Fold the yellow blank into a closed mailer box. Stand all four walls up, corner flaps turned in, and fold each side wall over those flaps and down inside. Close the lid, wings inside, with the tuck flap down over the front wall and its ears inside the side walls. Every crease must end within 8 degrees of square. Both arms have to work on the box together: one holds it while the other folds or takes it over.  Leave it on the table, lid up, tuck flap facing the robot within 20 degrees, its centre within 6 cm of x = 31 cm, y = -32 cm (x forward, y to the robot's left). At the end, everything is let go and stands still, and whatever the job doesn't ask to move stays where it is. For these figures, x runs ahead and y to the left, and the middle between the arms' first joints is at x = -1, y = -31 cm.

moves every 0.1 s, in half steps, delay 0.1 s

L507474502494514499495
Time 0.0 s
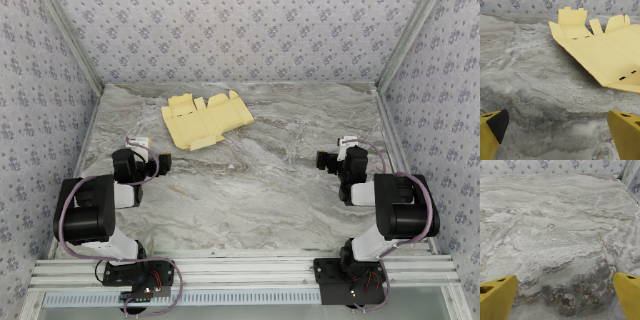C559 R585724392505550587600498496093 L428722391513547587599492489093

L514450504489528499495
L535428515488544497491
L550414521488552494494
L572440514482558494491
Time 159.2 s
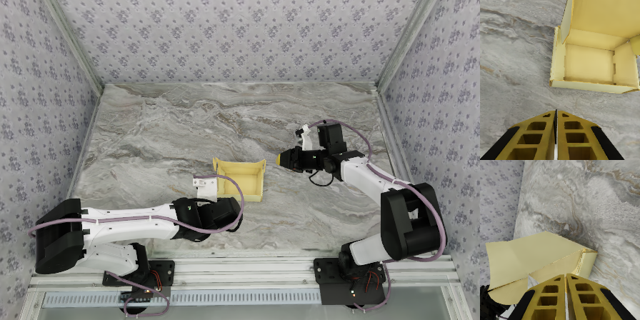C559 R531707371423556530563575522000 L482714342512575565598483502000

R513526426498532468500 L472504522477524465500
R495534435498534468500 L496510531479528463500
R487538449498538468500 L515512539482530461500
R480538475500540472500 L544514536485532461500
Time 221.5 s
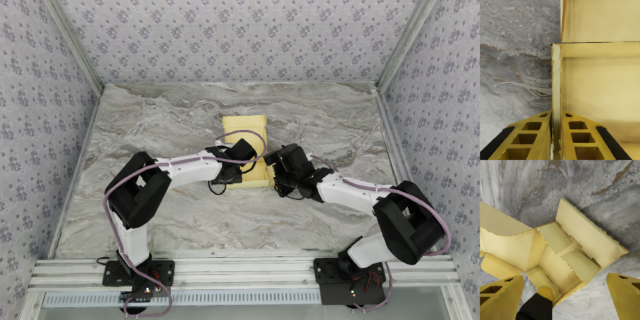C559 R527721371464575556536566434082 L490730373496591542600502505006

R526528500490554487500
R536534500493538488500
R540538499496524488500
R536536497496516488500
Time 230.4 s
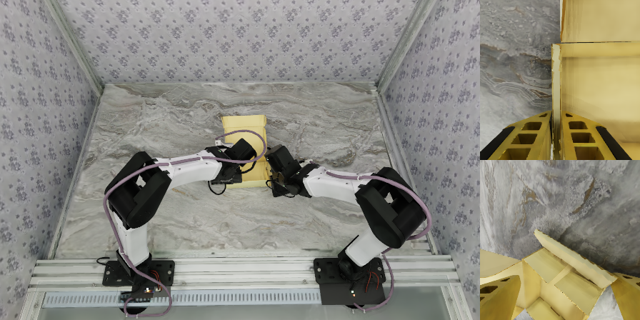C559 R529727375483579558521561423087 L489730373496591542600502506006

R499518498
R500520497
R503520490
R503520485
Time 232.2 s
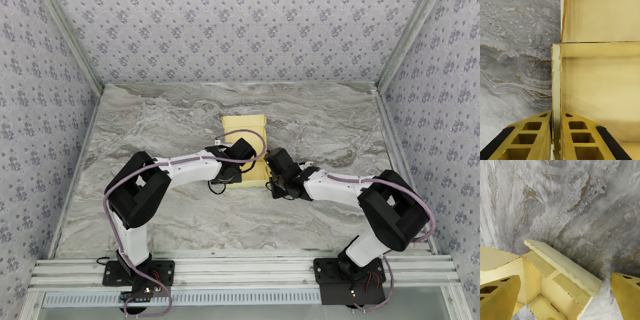C559 R529727373483579560520562424087 L490730373496591542600502506006

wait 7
R496484495
R493464491
R488444494
R485424504
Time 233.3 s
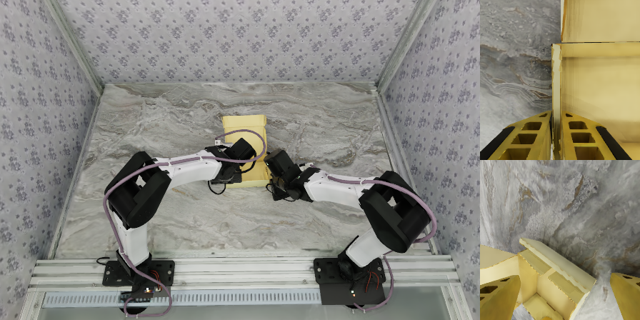C559 R529726371484580558522561424087 L490730373496591542600502506006

R483430524
R486450531
R492478535
R497498538495504497500
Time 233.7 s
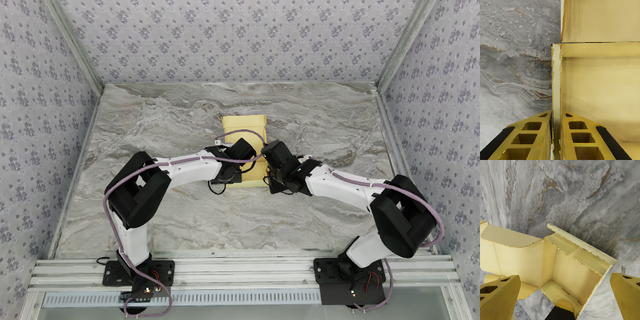C559 R526716374481578560521563425087 L490730373496591542600502506006

R499518531495502497500
R504526525495502497500
R501522517
R500518516
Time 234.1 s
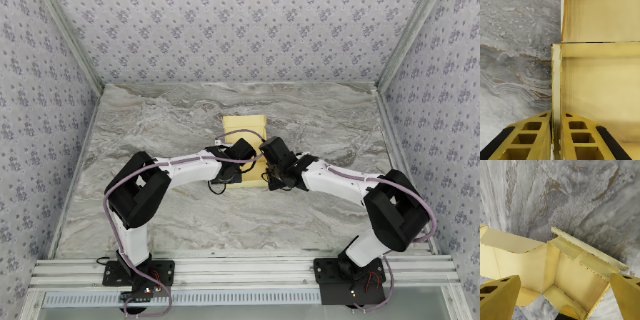C559 R526718376484579559521561424087 L490730373496591542600502505006

R498514517
R498512514
R503516513
R508520514
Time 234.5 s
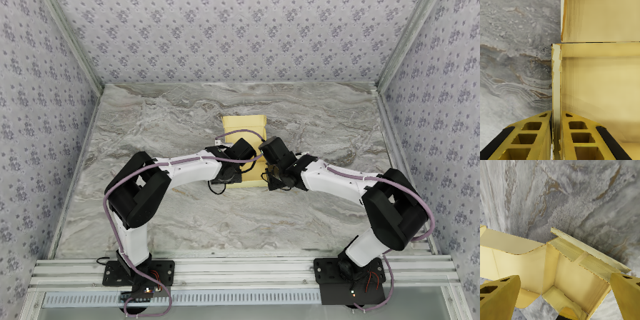C559 R525718377484579559521562424087 L490730373496591542600502505006

R513526513
R514528512
R513528510
R512526511
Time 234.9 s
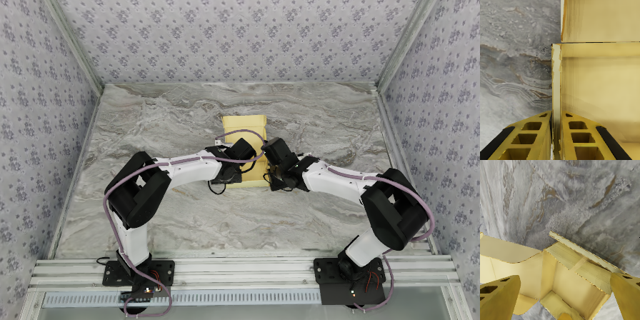C559 R528721377485579559521561424087 L490730373496591542600502505006

R510526513
R508526514
R506526511
R503528510
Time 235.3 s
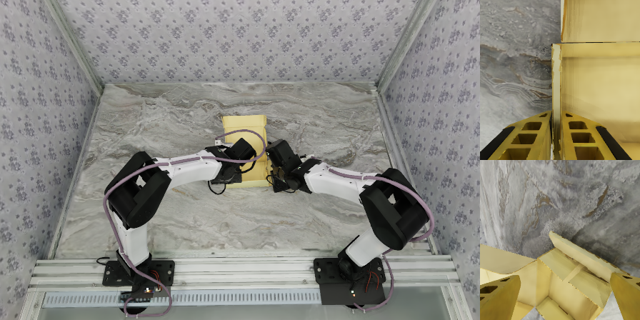C559 R530723377485579559521561424087 L490730373496591542600502505006

R502526512
R502526512
R499522511
R499520511
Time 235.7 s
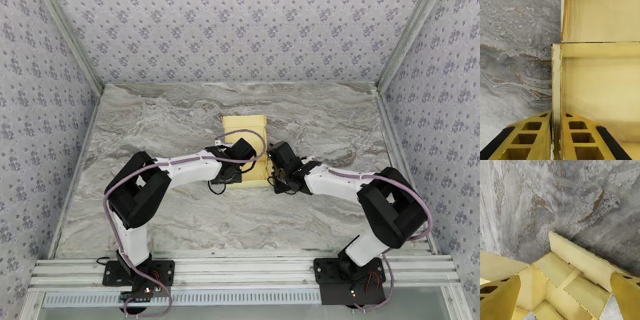C559 R531725377485579559521561424087 L490730373496591542600502505006

R497516510
R497516510
R499514508
R499514508
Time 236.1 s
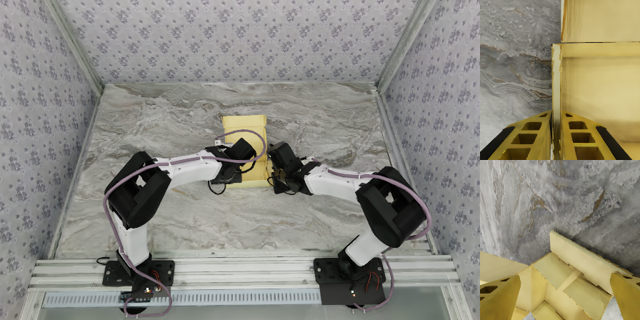C559 R531726377484579560521562424087 L490730373496591542600502505006

R499510508
R499504506
R497492502
R496486501
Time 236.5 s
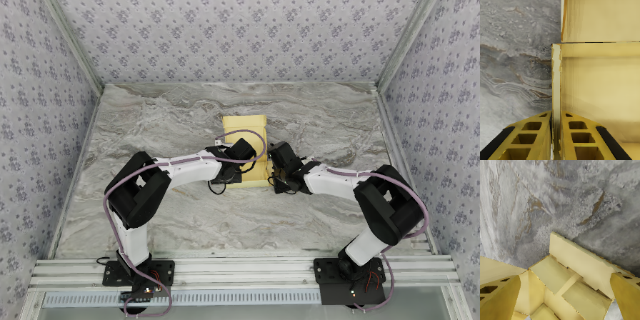C559 R531727378484579559521561423087 L490730373496591542600502505006

R494486492
R491486482
R489486473
R491486469
R495486468
R501492476
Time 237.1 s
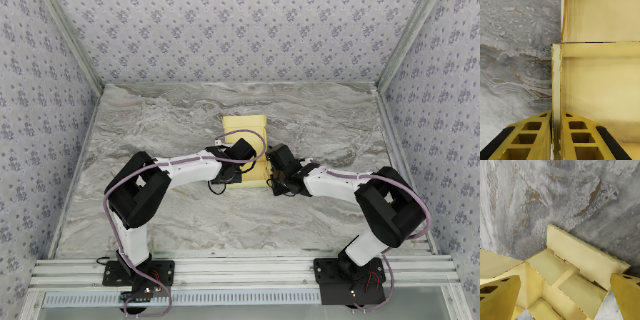C559 R529727375482579559522561424087 L490730373496591542600502505006

R505500481
R507502487500506497500
R505502491
R502500496
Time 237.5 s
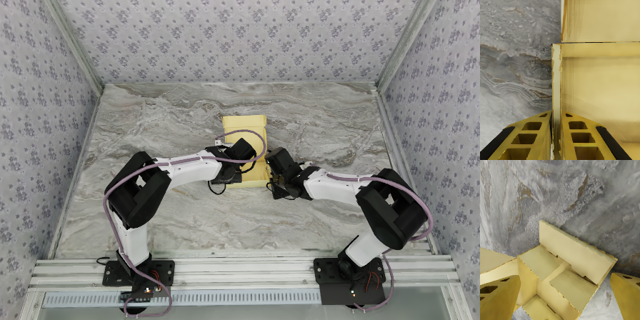C559 R529728373482580558522560423087 L490730373496591542600502505006

R503500498
hold
R500494500
R497492502
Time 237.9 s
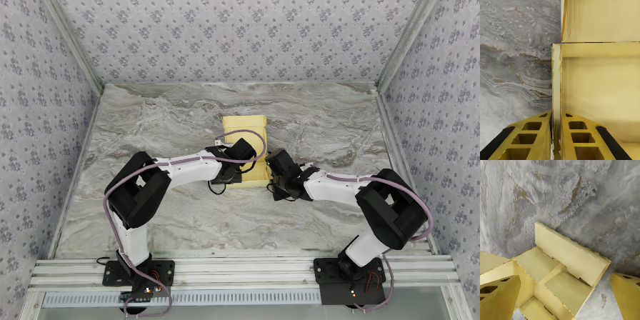C559 R530729372483580557522560423087 L490730373496591542600502505006

R497492502
R497492502
R500494503
R500494503
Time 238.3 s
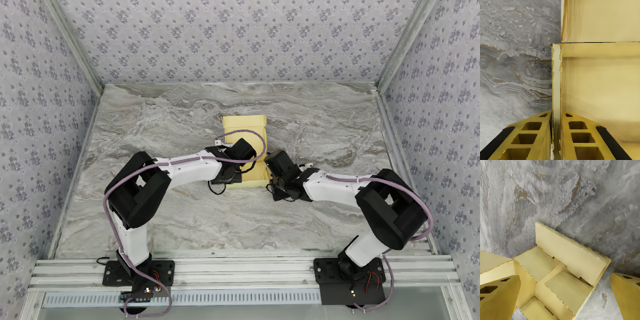C559 R530729372484580558521560423087 L490730373496591542600502505006

R500494503
R498496501
R498496501
R498496501
R498496501
R498496501
R497496500
hold
R498496501
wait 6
R499498506
R499498511
R498498514
R497498515
R495498517
R495498519
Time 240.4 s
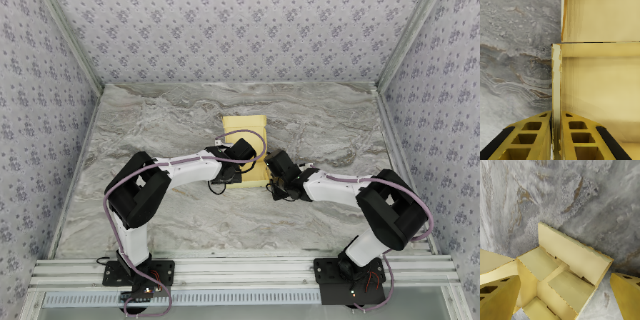C559 R529728373484579559520561424087 L490730373496591542600502505006

R497500515
R498502514
R499506511
R499506511
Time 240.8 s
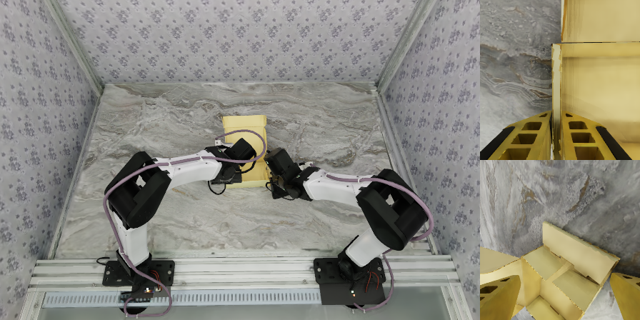C559 R529727374484579560520562424087 L490730373496591542600502505006

R497506510
R496508508
R497510502
R498506501
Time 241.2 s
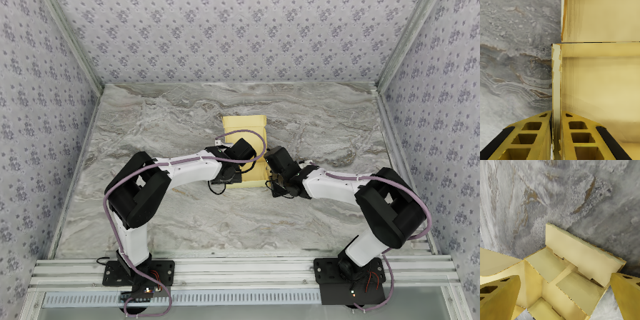C559 R529727375484579560520562424087 L490730373496591542600502505006

hold
hold
hold
hold
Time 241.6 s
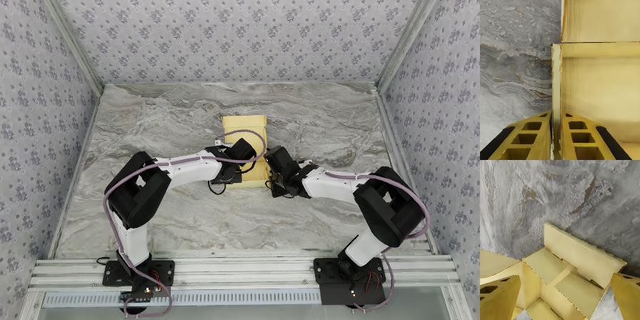C559 R529728375484579559521561424087 L490730373496591542600502505006

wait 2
R500500503
R501500504
R499500506
R501500504
R501500504
hold
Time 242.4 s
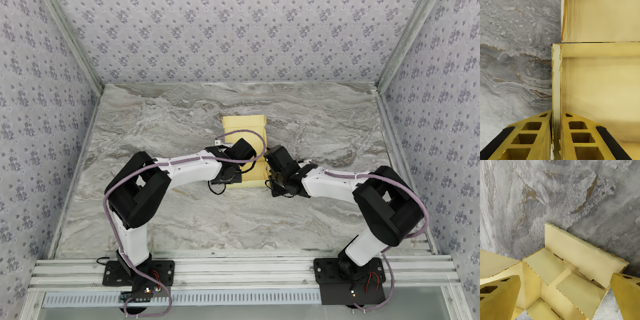C559 R529728375483579559521561424087 L490730373496591542600502506006

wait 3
R503502498
R502504493
R504504492
R504504489
R503504488
R503506485
R503506485
R504506486
R507506487
R507506487
R507506487
R507506487
R506506488
R507506489
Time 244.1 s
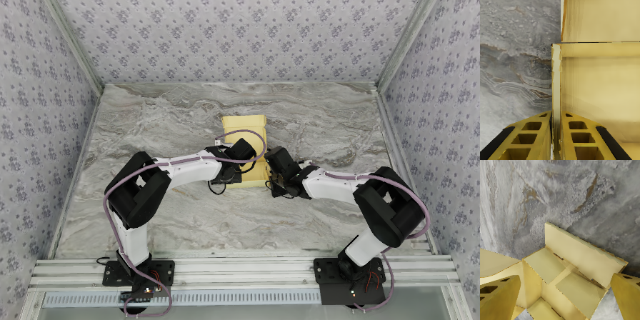C559 R529728375483578560520562424087 L490730373496591542600502506006

R506500495
R502496499
R502496499
R500496497
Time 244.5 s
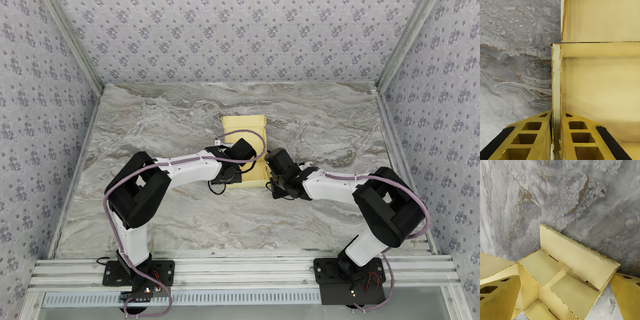C559 R530729374484579559520562424087 L490730373496591542600502506006

R500496497
R500496500
R498496501
R497496502
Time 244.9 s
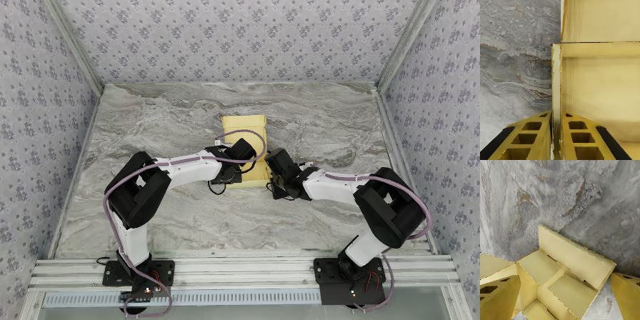C559 R530729374484579559521561423087 L490730373496591542600502506006

R497496502
R497496502
R497496502
R497496502
R497496502
R497496502
R497496502
R497496502
R498496504
R498496504
R498496504
hold
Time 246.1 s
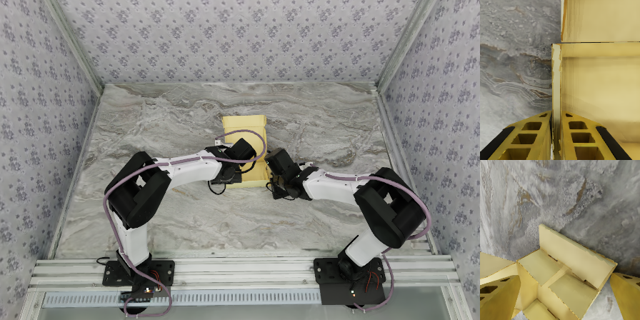C559 R530728374484579559521561424087 L490730373496591542600502506006

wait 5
R500500503
R499502506
R501502507
R501504507
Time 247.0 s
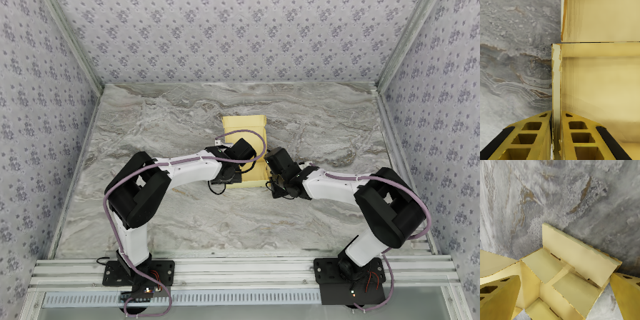C559 R529728374484579559520562424087 L490730373496591542600502506006

R501506504
R501508504
R502510503
R502510503
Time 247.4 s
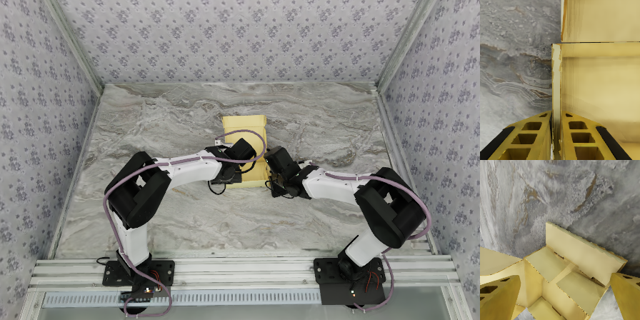C559 R529727375483578560520562424087 L490730373496591542600502506006

R502512503
R504512502
R503514500
R502512499
R500512497
R499508498
